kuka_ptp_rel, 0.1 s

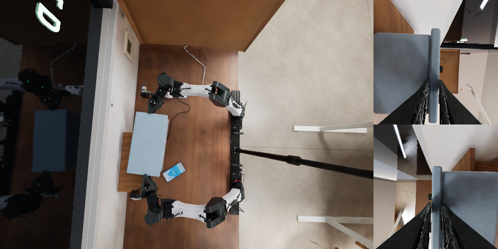R joints -12 129 101 34 -76 97, 569 -201 304, 43 90 2, 0 2 -100, 18. L joints 6 131 105 28 77 -93, 566 148 301, 33 -94 2, 0 2 100, 18. Camera 356 -51 1122, 1 -11 -99, -100 -5 0

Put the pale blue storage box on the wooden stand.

R: PTP_REL {A1 0.75, A2 1.36, A3 1.99, A4 -0.09, A5 1.04, A6 0.59}
R: GRIP(0.0)
L: PTP_REL {A1 0.42, A2 2.06, A3 3.39, A4 -0.73, A5 0.17, A6 -0.61}
L: GRIP(0.0)
